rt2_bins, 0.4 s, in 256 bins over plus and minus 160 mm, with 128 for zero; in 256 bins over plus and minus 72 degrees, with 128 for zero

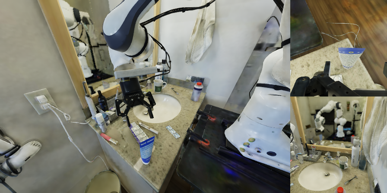R 351 311 179, -60 28 -75, 42 91 0, 87. Camera 181 502 440, 54 -68 -51, -79 -62 0

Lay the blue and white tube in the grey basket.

0 104 139 99 128 128 128 0
